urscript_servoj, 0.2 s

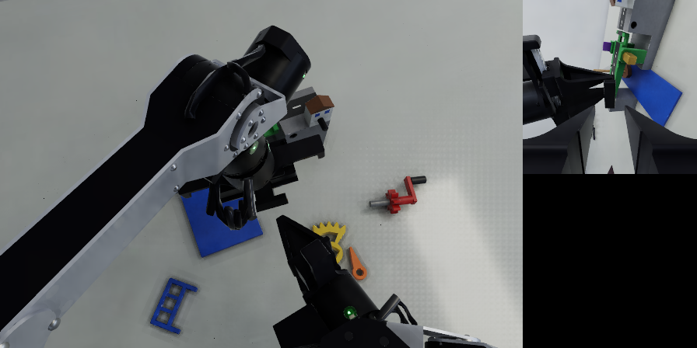R joints 67 74 21 29 47 -78, 242 -61 164, 91 28 -29, -24 -20 -95, 34. L joints -45 121 111 -67 4 -47, 313 -45 151, 11 -20 -97, -1 98 -20, 24. Camera 109 2 636, 41 -9 -91, -22 -98 0
servoj([1.1697, 1.2944, 0.3636, 0.5004, 0.8223, -1.3684]) # right
rq_move(156) # right
servoj([-0.7876, 2.1187, 1.9323, -1.1677, 0.0659, -0.8233]) # left
rq_move(185) # left

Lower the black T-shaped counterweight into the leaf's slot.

servoj([1.1487, 1.3237, 0.3746, 0.5341, 0.8024, -1.3814]) # right
rq_move(157) # right
rq_move(255) # left
